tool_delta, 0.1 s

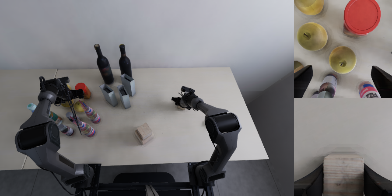R 260 832 413, 13 94 31, 92 0 -38, 49. L -416 721 388, -7 97 23, 96 0 28, 99. Camera 861, 2 88 48, 100 -2 0

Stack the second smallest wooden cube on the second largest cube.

R500494468501500496457 L500500500500500500501
